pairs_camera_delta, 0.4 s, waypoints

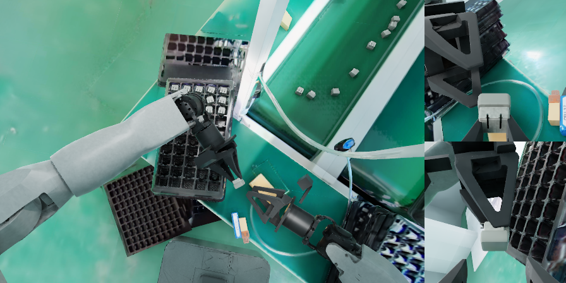R 103 127 676, -82 -49 31, 39 -8 92, 43. L 59 90 693, 55 84 5, -79 49 38, 17. Camera 918, -1 -21 -98

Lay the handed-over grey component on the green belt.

R: position x=+1 y=+3 z=-2 rotation rx=+0.4 ry=-0.6 rz=-0.3 grip=+1 | L: position x=+2 y=+3 z=-2 rotation rx=-0.6 ry=+1.0 rz=-0.3 grip=-7
